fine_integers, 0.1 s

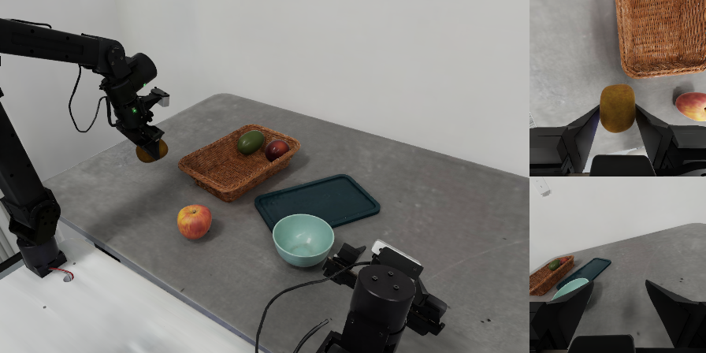R 240 -287 125, 96 12 -26, 5 -96 -26, 87. L 301 310 112, 20 -6 -98, -24 -97 1, 53. Camera -199 -345 585, 68 45 -58, 54 -84 -1
23986,-28747,12490,-23131,1731,-17413,8660,30116,31029,11194,30684,-3736,3194,5325

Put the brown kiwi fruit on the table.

23986,-28751,12490,-23133,1732,-17414,8660,28930,33464,10787,30999,-1920,3551,4638
